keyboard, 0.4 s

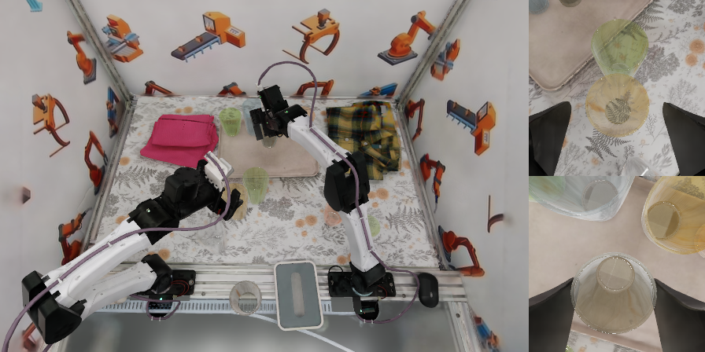R 19 833 637, -22 77 60, 94 0 34, 73. L -100 752 363, 63 46 63, 71 -1 -70, 95. Camera 946, 0 88 48, 100 0 0

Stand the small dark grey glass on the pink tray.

R> a3 f5 w5 x41 L> a1 f3 s6
